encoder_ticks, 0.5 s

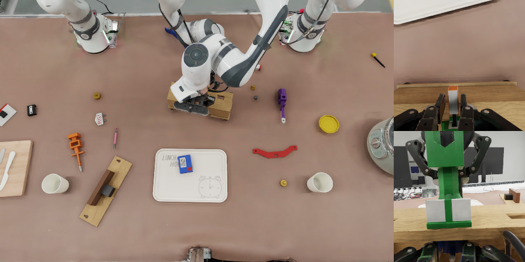R joints 74 50 7 -98 -88 89 151, 360 13 80, 97 -22 -12, -22 -98 0, 26. L joints -54 31 2 -95 -4 125 -36, 419 1 136, -3 0 -100, -22 -98 1, 22. Camera 852 20 1050, -33 -2 -94, -1 100 -2
2892,2622,2126,929,1042,3063,3771,26,1436,2395,2075,964,2005,3473,1640,22

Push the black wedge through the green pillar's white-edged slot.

2892,2622,2126,929,1042,3063,3771,0,1439,2416,2079,992,2008,3469,1643,22
